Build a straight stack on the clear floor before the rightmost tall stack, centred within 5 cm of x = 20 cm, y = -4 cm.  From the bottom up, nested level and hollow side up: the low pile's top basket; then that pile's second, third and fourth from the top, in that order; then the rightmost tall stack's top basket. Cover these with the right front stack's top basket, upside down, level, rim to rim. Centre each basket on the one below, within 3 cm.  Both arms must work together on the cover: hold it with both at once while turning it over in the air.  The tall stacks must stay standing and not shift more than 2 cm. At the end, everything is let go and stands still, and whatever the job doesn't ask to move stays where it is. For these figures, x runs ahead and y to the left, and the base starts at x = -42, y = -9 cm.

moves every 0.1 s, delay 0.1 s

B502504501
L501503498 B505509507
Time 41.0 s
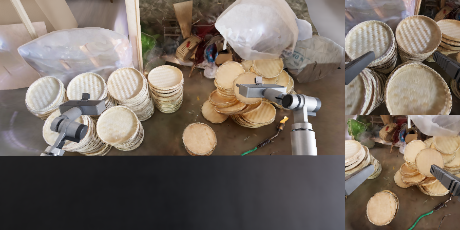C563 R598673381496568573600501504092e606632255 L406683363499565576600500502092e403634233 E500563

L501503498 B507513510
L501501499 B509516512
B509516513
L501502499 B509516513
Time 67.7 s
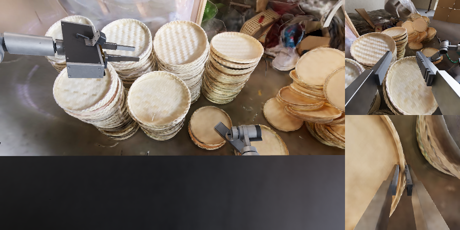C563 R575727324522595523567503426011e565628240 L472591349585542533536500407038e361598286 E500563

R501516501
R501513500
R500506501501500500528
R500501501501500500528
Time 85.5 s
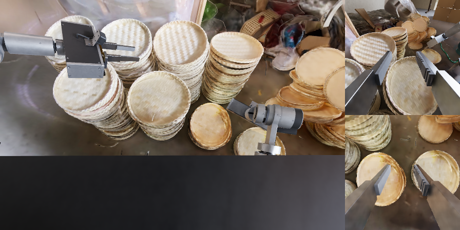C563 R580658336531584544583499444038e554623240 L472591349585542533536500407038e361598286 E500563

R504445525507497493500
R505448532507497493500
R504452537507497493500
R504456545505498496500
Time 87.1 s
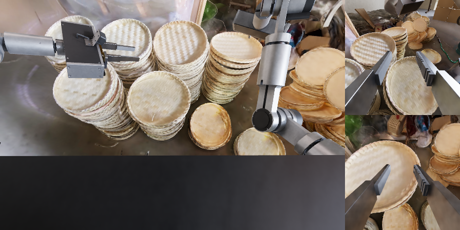C563 R585617399537574556586496449038e561597296 L472591349585542533536500407038e361598286 E500563

hold
R504504501
R508507502
R518514504
R526520505
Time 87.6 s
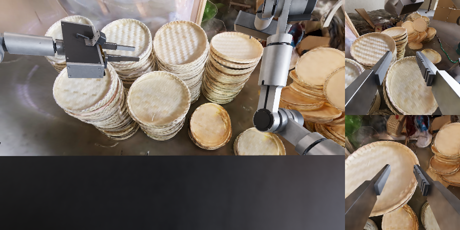C563 R588620400537574556586496449038e564598296 L472591349585542533536500407038e361598286 E500563

R531525505
R535528506
R526525504
R515520501500500499500
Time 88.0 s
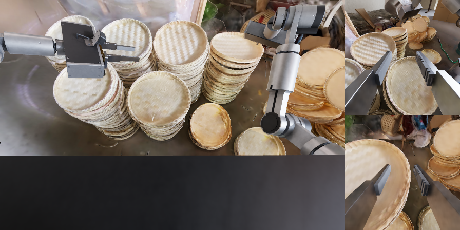C563 R603630402538574556585496448038e570603295 L472591349585542533536500407038e361598286 E500563

R507519499
R503519498
R501516499
R500513499
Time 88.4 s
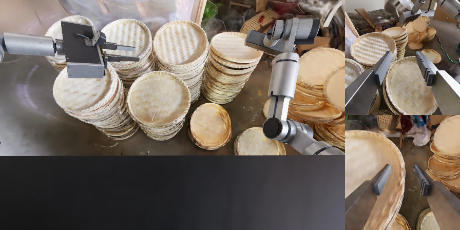C563 R603638402538574556586496448038e572606293 L472591349585542533536500407038e361598286 E500563

R499507499500500500462
R500502499500500500462
R500500500501500500473
R500500500500500500486
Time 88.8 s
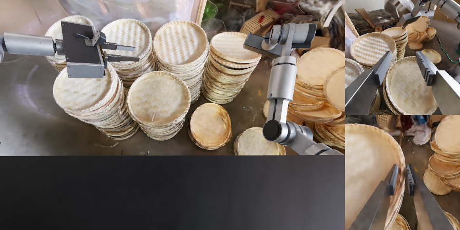C563 R603640401538574556586496448012e572607292 L472591349585542533536500407038e361598286 E500563

R500501500500500500489
R500501500500500500489
R500501500500500500489
R500494501
R500488502
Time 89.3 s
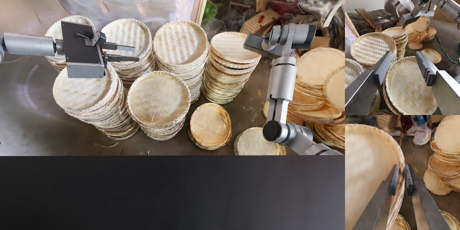C563 R603640401537574556586496448012e572606293 L472591349585542533536500407038e361598286 E500563

R500477503
R501468504
R501474504
R501483503
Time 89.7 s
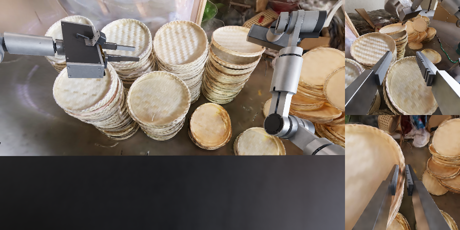C563 R604628403537574556586496449012e572603296 L472591349585542533536500407038e361598286 E500563

R500492501
hold
hold
hold
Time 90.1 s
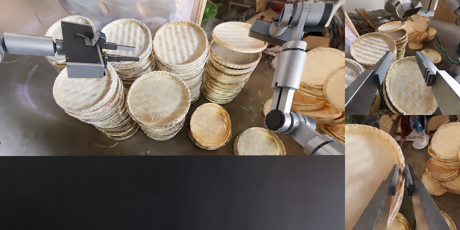C563 R604627403537574556586495449012e572602296 L472591349585542533536500407038e361598286 E500563

hold
R499500495500498500490
R498499490501495500490
R496500477502488501490
R493499466503482501490
R491500456504477501490
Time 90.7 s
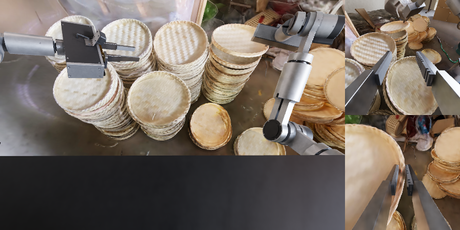C563 R601625394527572564593497465012e574610288 L472591349585542533536500407038e361598286 E500563

R490501451504474500490
R490509452504473500490
R491509456505473501490
R491517461504475501490
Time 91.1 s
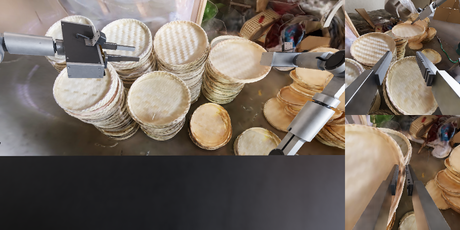C563 R597626374497567574600499505012e581623270 L472591349585542533536500407038e361598286 E500563

R491523465503477501490
R489539470501488501490
R490552475
R490560484
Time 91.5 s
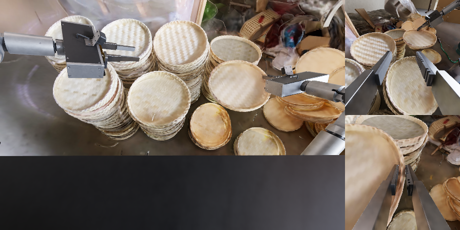C563 R595640362483563575597499523012e586630252 L472591349585542533536500407038e361598286 E500563

R491563493
R491563496 L500506497500503501500
R491563496 L500512493500505503500
R492561497 L501524485502511505500
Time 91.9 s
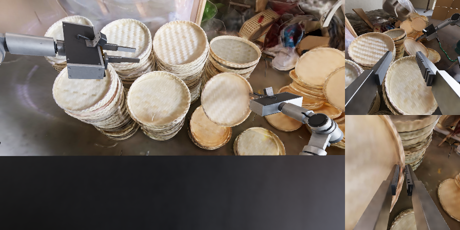C563 R591668360483565574597499524011e582632238 L472593347585543530533501406038e360598286 E500563

R492561499 L501535478503517507500
R492561498 L501544472503522509500
R492562497 L501551468504525510500
R493553499 L501546471503523509500
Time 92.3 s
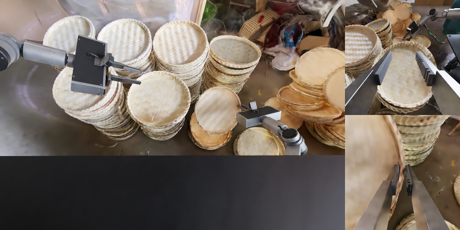C563 R586694359482565574597499524011e582632234 L472613336584554506501510400038e360597286 E500563

R495546499 L500539476503519507500
R497530501 L501527483502513505500
R499519499 L501516490501507503500
R499508500 L501507495500504501500
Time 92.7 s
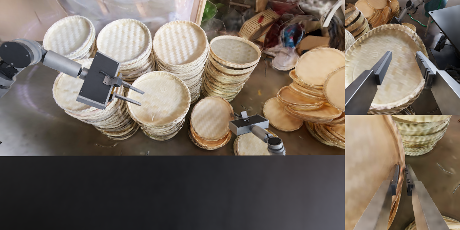C563 R585708358482565574597500523011e584632235 L473625328579561491479512403038e363597289 E500563

R500502501 L500502499
hold
hold
hold
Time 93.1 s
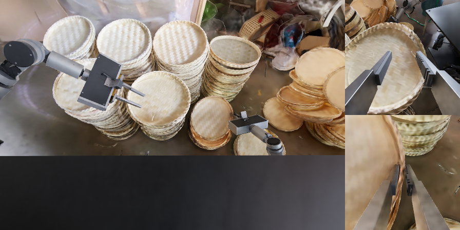C563 R585709359482565574597500523011e584632235 L473626328579561489478511403038e363597289 E500563

R499501495
R498502490
R496505485
R496508482
R497511487
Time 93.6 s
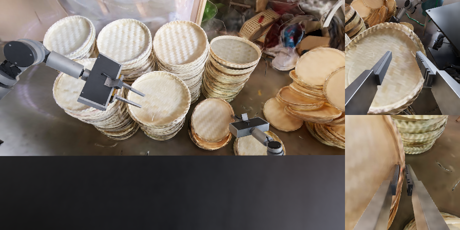C563 R585710354483564575597499522011e584632233 L473626328579561489478511403038e364597289 E500563

R498514493
R499513498
R499511500
R499506499500499499528
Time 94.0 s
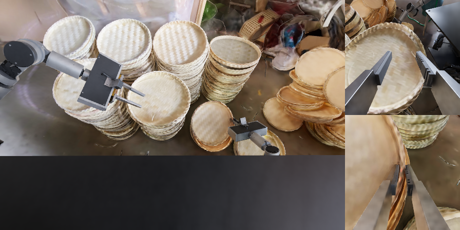C563 R585714353484564575598499522011e585632232 L473626328579561489478511403038e363597289 E500563

R499502499500499500528
R499501499500500501520
R500500500500500500507
hold
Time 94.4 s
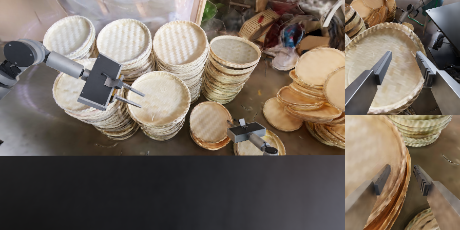C563 R584716352483565574597499524038e585632232 L473626328579561489478511403038e363597289 E500563

hold
hold
hold
hold
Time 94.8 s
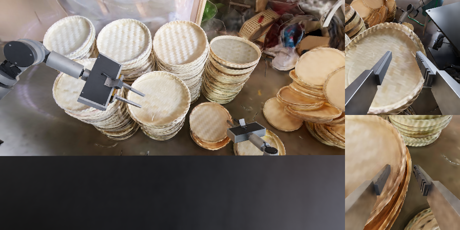C563 R584716352483565574597499524038e585632233 L473626328579561489478511403038e363597289 E500563

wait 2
R499501507
R498500513
R498500517502498503500
R497501518504496505500
R499501516504497506500
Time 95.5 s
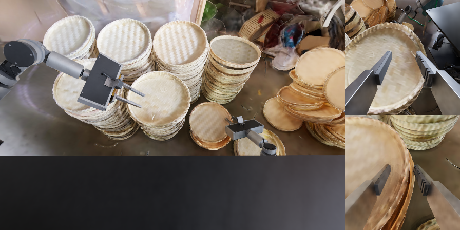C563 R582716358478562575596502527038e586632238 L473626328579561489478511403038e363597289 E500563

R498501512504497506500
R499500507502498503462
R501499503500500501462
R500500500500500500473
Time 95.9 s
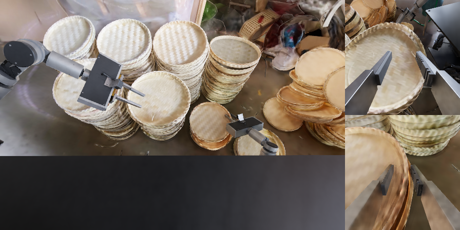C563 R581716361472558576595507529016e588632244 L473626328579561489478511403038e363597289 E500563

R501500500501500499484
R500501500500499499486
R500501500500499499486
R500500500500500499486
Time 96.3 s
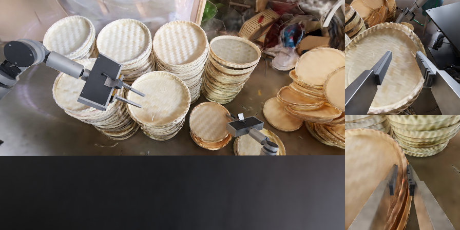C563 R581716361472558577595507529014e589632243 L473626328579561489478511403038e363597289 E500563

R500494500
R500487500
R500485500500500500488
R500486499500500500490
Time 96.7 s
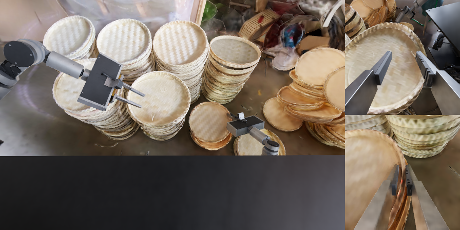C563 R581712361473559576595506529010e589632241 L473626328579561489478511403038e363597289 E500563

R500493499500500500490
R500498500500500501490
hold
hold
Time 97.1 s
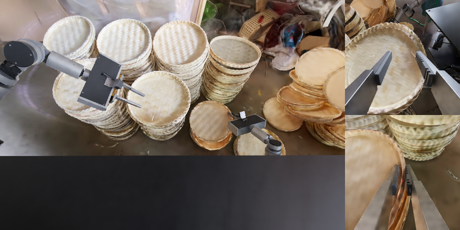C563 R581710361473558576595505530010e589632239 L473626328579561489478511403038e363597289 E500563

hold
hold
R503499495498501501490
R506497491496500501490
R507500489495499500490
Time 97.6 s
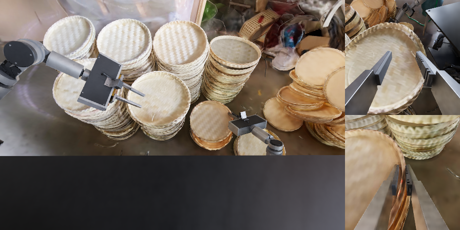C563 R583709359472560575595508529010e590632238 L473626328579561489478511403038e363597289 E500563

R508503489495500500490
R504510493
R501514497
R500513500
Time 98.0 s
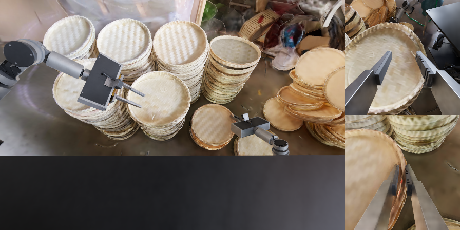C563 R585713355472564571595508530010e593632237 L473626328579561489478511403038e363597289 E500563

R501511501
R500506500500500500528
R500501500500500500528
R500500500500500500521
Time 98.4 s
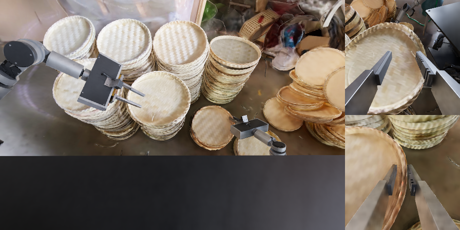C563 R585716356472564572595508530030e593632239 L473626328579561489478511403038e363597289 E500563

R500500500500500500508
hold
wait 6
R500493500 L502505494501500501500
R500487500 L504509489
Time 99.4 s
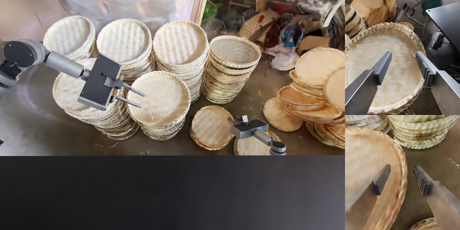C563 R586714356473564572595509529038e593632237 L473626327578561489477512403038e363599288 E500563

R499471500 L510520476502499501500
R498458498 L515530466504499501500
R497449494507493497500 L513532467503499501500
R495445491513487494500 L511529474503499501500
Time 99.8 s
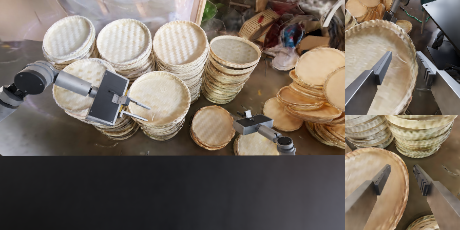C563 R584697356470560574594506533038e595632231 L478636315578562493478516404038e363605281 E500563

R493445488517484493500 L507526485
R491445487520481493500 L504523495
R491446486520481493500 L502519500
R491448486520481493500 L501515502e507510492
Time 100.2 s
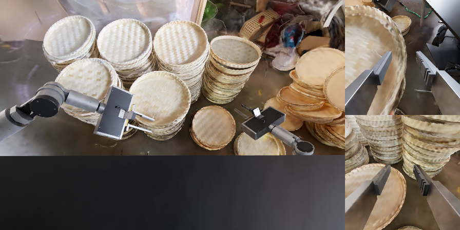C563 R580673351455543579581483556038e602630222 L480646312577563494479517404038e364610276 E500563

R490446486520480492505 L501509501499500500462e506509494
R491446486520481492505 L501502499499500500462
R491446486520481493500 L499495498500500500472
R491446486520481493500 L499489497499499500484
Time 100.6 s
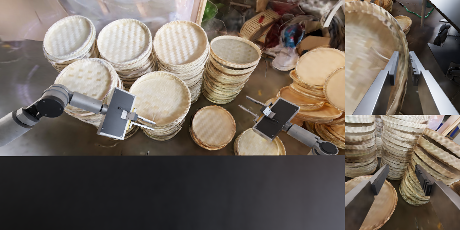C563 R576650344436526572559456568042e610629220 L481646312578562494479517404009e366611275 E500563

R491444487521481492500e526495512 L498478496500500500491
R490446487520481492500e526495517 L498469495500500500491
R491445486521481492505 L499474497501500500491
R491445486521480492505 L499483498
